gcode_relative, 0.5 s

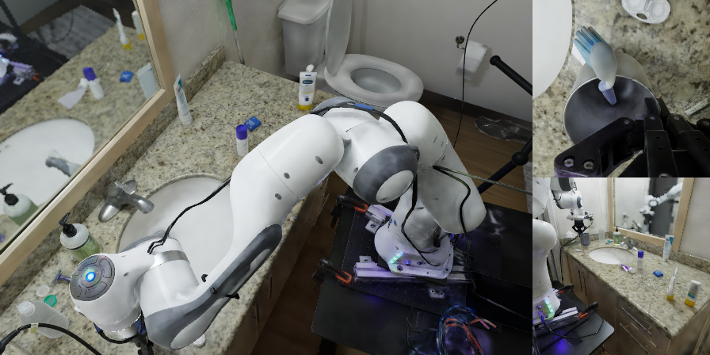R 519 490 113, 0 0 -100, -65 76 0, 5. Camera 213 603 1000, 19 -55 -81, -95 -32 0

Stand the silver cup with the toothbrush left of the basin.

G91 G1 X-0.1 Y-0.3 Z-4.2 A0.0 B0.0 C0.0 S0.2
